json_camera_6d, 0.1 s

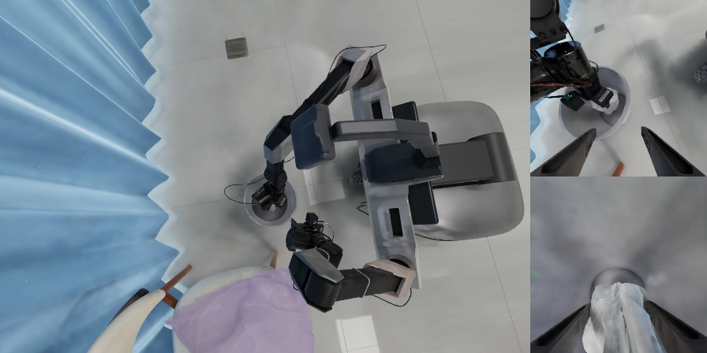R 20 110 1122, -15 38 91, -85 -52 8, 61. L 131 167 950, -21 -27 94, 97 4 23, 54. Camera 1298, 0 -15 -99
{"right": {"position": [0.020, 0.110, 1.122], "rotation": [-0.500, 0.768, -0.399, -0.853, -0.516, 0.077], "gripper": 0.061}, "left": {"position": [0.131, 0.167, 0.950], "rotation": [0.101, -0.962, -0.252, 0.973, 0.043, 0.225], "gripper": 0.054}}

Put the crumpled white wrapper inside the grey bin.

{"right": {"position": [0.020, 0.115, 1.153], "rotation": [-0.471, 0.785, -0.403, -0.871, -0.485, 0.073], "gripper": 0.021}, "left": {"position": [0.131, 0.167, 0.950], "rotation": [0.101, -0.962, -0.252, 0.973, 0.043, 0.227], "gripper": 0.055}}
